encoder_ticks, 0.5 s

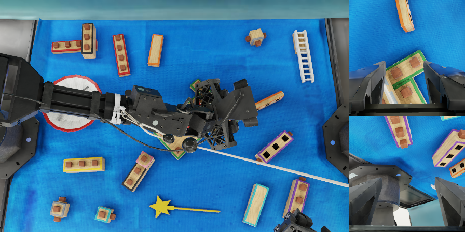R joints 49 9 10 -10 101 -6, -191 -252 163, 50 -18 -85, 53 84 13, 55. L joints -1 29 -1 42 30 -43, 58 -123 95, 32 -60 -73, -94 -26 -21, 39. Camera -174 -5 791, 30 2 -95, 2 -100 -2
2610,2147,2160,1933,3201,1984,55,2033,2376,2031,2525,2390,1560,39

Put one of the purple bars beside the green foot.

2657,2303,2092,1929,3220,1887,55,2073,2491,1899,2498,2371,1433,39
